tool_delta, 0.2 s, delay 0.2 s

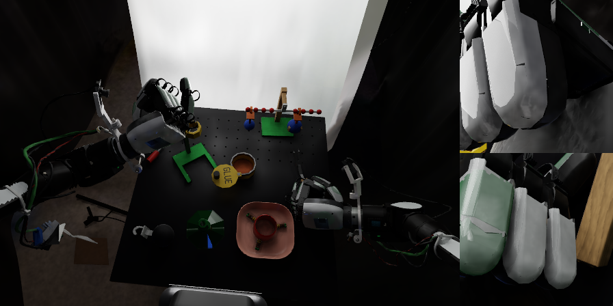R 200 724 334, -12 75 65, 97 -5 24, 26, tips 39 98 70, 40 47 74, 24 75 5, 40 72 -8, 55 71 -20. L -115 470 433, 24 13 96, 93 -30 -20, 49, tips 17 -109 82, 17 -35 85, 14 -73 18, 31 -74 7, 48 -74 -3. Camera 740, 1 86 51, 100 -1 0

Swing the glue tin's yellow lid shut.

R502499497501500500508t500500500i500500500 L500500500500500500506t500501500i500500500
